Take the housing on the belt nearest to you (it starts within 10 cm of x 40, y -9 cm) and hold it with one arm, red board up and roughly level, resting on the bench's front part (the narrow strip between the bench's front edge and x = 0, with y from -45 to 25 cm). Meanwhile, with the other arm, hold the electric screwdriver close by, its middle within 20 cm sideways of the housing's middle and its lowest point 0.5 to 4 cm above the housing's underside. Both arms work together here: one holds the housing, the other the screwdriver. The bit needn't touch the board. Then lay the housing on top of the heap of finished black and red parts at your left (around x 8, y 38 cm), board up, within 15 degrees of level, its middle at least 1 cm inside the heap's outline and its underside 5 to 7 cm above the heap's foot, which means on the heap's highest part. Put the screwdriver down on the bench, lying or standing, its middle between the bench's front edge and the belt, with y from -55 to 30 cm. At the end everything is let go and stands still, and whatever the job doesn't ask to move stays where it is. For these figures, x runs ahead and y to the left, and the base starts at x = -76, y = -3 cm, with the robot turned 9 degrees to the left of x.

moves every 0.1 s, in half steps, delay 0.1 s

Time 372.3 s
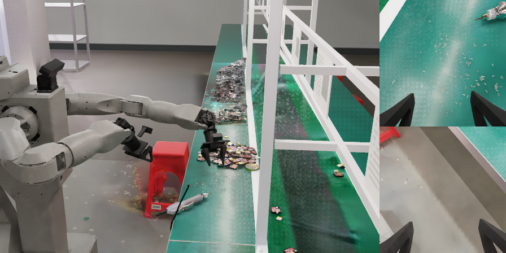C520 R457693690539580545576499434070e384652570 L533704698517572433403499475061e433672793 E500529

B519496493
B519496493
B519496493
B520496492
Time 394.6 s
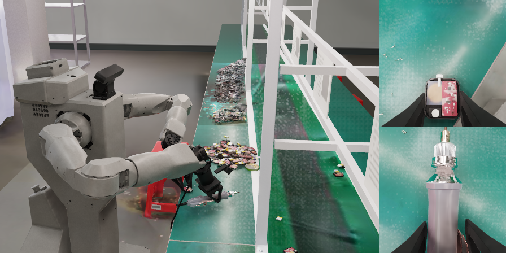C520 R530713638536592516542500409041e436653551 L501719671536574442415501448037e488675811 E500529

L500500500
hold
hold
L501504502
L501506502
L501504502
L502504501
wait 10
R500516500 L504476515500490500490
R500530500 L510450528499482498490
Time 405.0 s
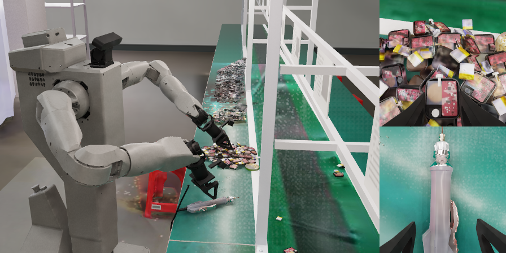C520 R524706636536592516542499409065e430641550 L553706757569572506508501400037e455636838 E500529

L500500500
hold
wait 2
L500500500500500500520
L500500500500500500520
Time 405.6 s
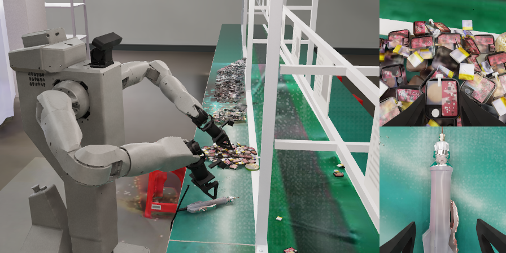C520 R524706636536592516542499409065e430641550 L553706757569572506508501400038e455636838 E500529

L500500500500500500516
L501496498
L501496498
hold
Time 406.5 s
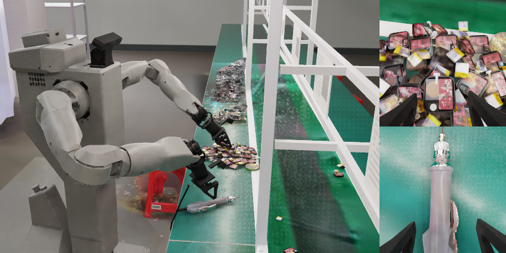C520 R524706636536592516542499409065e430641550 L551701755569572503504501400055e453634840 E500529

L469434509499518498500
L489474513
L497498505
hold
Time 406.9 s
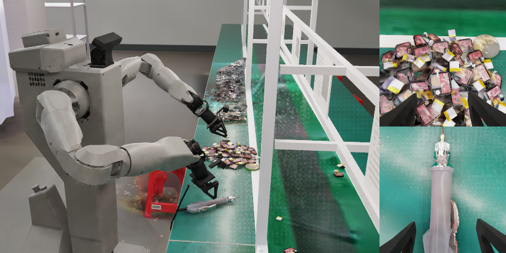C520 R524706636536592516542499409065e430641550 L547690756569572496494500400055e445628844 E500529

hold
hold
hold
hold
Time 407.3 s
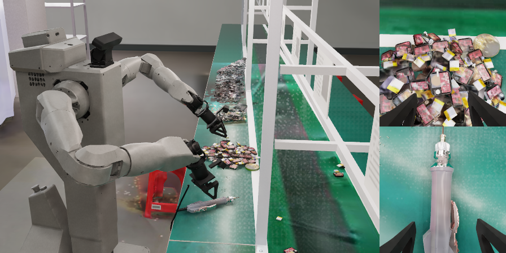C520 R524706636536592516542499409065e430641550 L547690756569572496494500400055e445628844 E500529

hold
hold
hold
L501496502
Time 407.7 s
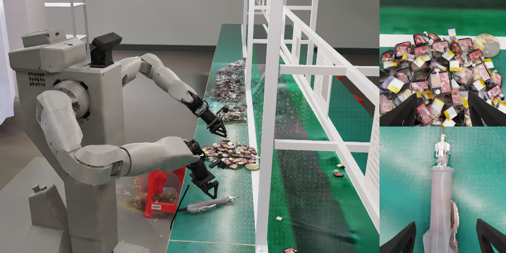C520 R524706636536592516542499409065e430641550 L547690756569572496494500400055e445628844 E500529

hold
hold
hold
hold
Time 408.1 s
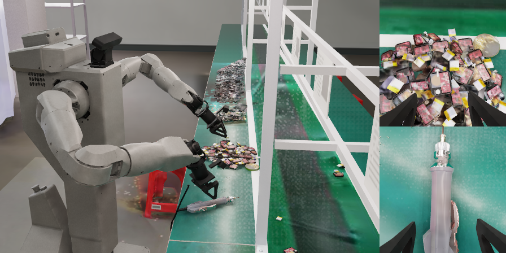C520 R524706636536592516542499409065e430641550 L547690756569572496494500400055e445628844 E500529

hold
hold
hold
hold
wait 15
done
